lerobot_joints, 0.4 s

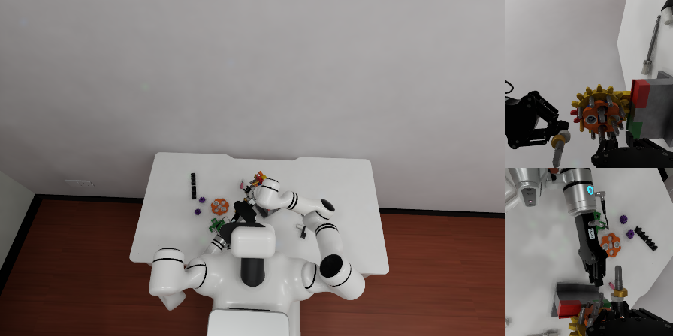R joints 68 113 71 98 39 -104 118, 361 30 239, 36 22 -91, 62 67 41, 11. L joints 5 -120 -41 -50 -16 -54 271, 359 46 145, 85 -53 0, 0 -1 -100, 20. Camera -157 -18 1373, 50 3 -87, 4 -100 -2
{"right_j1.pos": 68.2, "right_j2.pos": 112.9, "right_j3.pos": 71.2, "right_j4.pos": 98.0, "right_j5.pos": 39.2, "right_j6.pos": -104.0, "right_j7.pos": 118.4, "right_grip.pos": 17, "left_j1.pos": 5.0, "left_j2.pos": -120.0, "left_j3.pos": -41.5, "left_j4.pos": -49.6, "left_j5.pos": -16.0, "left_j6.pos": -53.7, "left_j7.pos": 270.9, "left_grip.pos": 32}

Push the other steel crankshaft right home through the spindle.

{"right_j1.pos": 72.6, "right_j2.pos": 112.1, "right_j3.pos": 70.3, "right_j4.pos": 93.8, "right_j5.pos": 41.5, "right_j6.pos": -101.7, "right_j7.pos": 121.7, "right_grip.pos": 0, "left_j1.pos": 5.0, "left_j2.pos": -120.0, "left_j3.pos": -41.5, "left_j4.pos": -49.6, "left_j5.pos": -16.0, "left_j6.pos": -53.7, "left_j7.pos": 270.9, "left_grip.pos": 32}
